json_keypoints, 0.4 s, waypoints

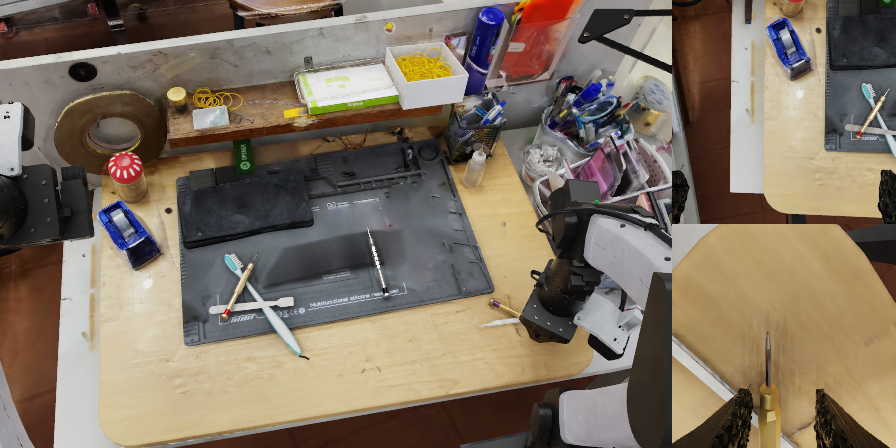R 170 -294 21, -4 -1 -100, -73 68 2, 33. L 273 285 313, 47 0 -89, 0 -100 0, 94. Camera -105 56 813, 53 -11 -84, -19 -98 0
{"right": {"points": [174.0, -293.0, 141.0, 188.9, -312.0, 20.5, 150.5, -276.1, 21.6]}, "left": {"points": [217.1, 284.5, 419.4, 272.8, 227.9, 312.9, 273.0, 341.9, 313.4]}}

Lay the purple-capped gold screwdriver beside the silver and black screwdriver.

{"right": {"points": [180.4, -293.2, 138.7, 199.3, -310.0, 18.4, 160.3, -274.2, 18.9]}}
